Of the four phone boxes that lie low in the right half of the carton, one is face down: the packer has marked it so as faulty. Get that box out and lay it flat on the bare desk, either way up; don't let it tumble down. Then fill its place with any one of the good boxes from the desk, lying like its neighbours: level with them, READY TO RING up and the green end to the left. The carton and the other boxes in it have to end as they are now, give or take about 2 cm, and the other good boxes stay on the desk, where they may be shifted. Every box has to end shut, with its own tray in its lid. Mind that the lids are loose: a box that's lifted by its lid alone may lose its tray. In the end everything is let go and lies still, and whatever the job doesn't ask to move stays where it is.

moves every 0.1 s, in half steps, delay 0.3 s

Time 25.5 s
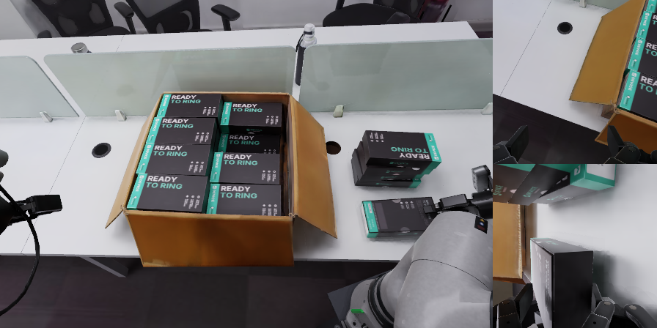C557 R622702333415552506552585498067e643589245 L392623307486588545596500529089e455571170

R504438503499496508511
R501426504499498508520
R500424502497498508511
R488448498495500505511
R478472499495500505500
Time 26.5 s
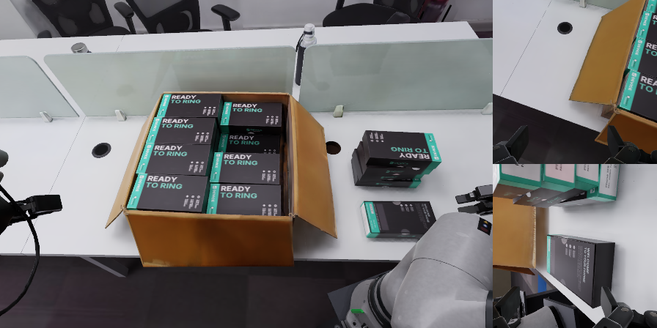C557 R633688332415553504553585500089e641585244 L392623307486588545596500529089e455571170

R461502504495500507500
R461502504495500507500
R461502504495500507500
R465504503495500507500
R473506502495500505500
R486506500
R494508501
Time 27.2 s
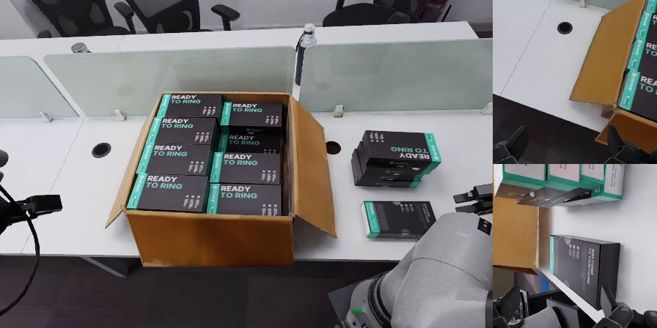C557 R630687333414550504550586500089e641585244 L392623307486588545596500529089e455571170

R498508500
R498508500
R498508500
R498508500
R498508500
R500506500
R500504502
hold
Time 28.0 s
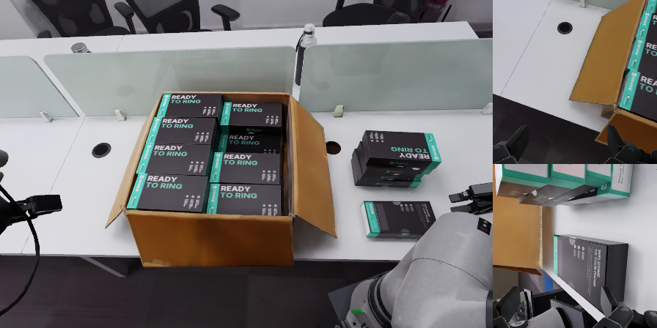C557 R628688332413549503549587499089e641585244 L392623307486588545596500529089e455571170

R504502503
R504502503
R504502501
R504502503
R504502503
R504502503
R504502503
R504502503
R506488515519498481500
R510474530536496465500
R510456540553488448492
R508446538561480435492
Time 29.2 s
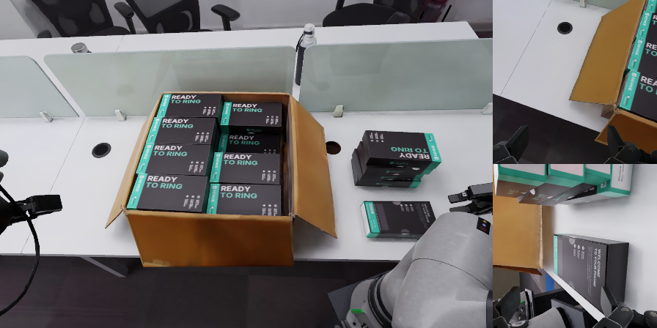C557 R629688333413550504550587499089e639584243 L392623307486588545596500529089e455571170

R509450532558472426490
R509454532555466422500
R512458538549458421494
R517456545545454420500
R522452552539446421494
